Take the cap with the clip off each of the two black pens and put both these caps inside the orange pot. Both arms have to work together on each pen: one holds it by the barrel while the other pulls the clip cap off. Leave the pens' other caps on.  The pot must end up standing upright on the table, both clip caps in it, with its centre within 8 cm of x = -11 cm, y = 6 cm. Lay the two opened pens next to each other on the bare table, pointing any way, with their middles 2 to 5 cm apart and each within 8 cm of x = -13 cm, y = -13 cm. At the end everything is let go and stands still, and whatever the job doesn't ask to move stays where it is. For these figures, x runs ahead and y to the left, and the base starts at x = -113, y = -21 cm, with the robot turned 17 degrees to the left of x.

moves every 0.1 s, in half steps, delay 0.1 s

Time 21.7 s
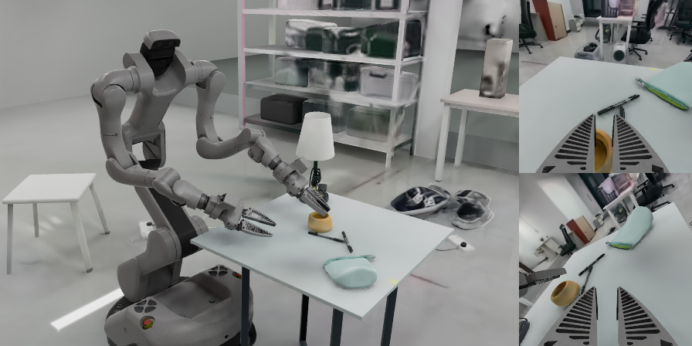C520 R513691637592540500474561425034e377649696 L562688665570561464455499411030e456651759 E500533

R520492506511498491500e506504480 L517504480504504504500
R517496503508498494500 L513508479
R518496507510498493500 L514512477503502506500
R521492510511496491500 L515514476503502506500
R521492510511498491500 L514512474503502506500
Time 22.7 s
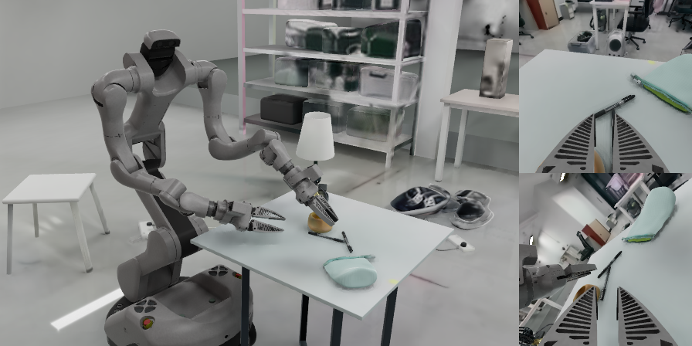C520 R522690644595528512486576437034e383649691 L569693656564568465452500412030e470648750 E500533

R517492503508498494500e501502482 L507512482501502504500
R513498504506498494500 L506512483
R513496507506498494500 L507508484501502504500
R514494508506498494500 L507508487
R513492507504498496500 L506506489
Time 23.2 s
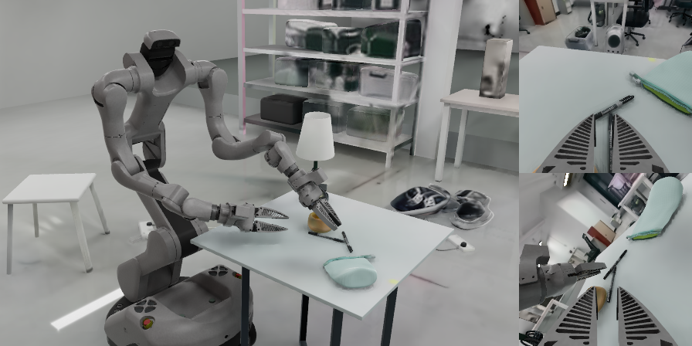C520 R525689646596523515490581442034e385649688 L571696652562570465451500413030e474647747 E500533

R511490506506498494500 L501508490501502501500e518494501
R513490507506498494500 L501506490e520494503
R511492506506500494500 L508504497
R510492504504500496500e497502489 L506504494
R509492503504500496500e497502486 L504502493
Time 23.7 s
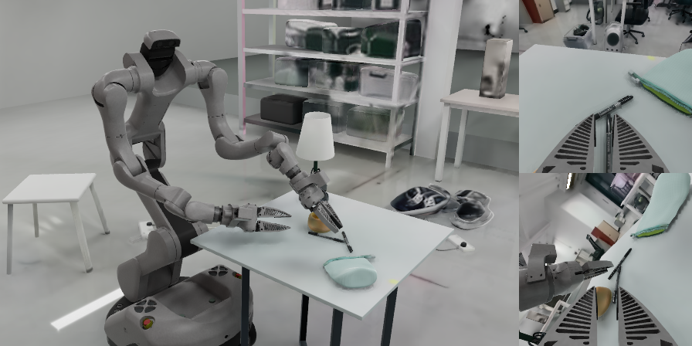C520 R527688648597518518494584446034e386649687 L572697651561571465451500413030e477646747 E500533

R506500497503498497500 L501502493500502503500
R506498500 L501502493
R507494501503500497500 L501504496
R506494503 L500506497
R507492504503498497500 L499504496
